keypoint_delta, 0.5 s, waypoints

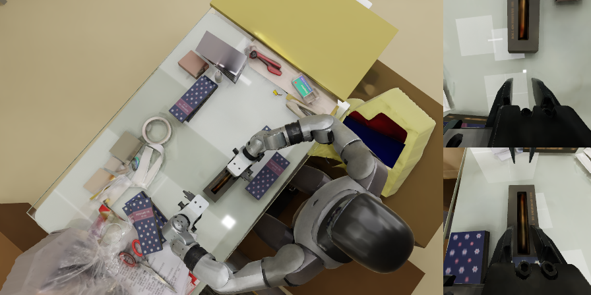R 23 1098 66, -49 71 -51, -71 1 70, 28. L -92 1090 -47, 29 91 28, 70 0 -71, 30. Camera 1131, -1 99 14, 100 1 0

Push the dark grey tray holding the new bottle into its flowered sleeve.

R523485523511507500498507513 L500500500497500504503500497
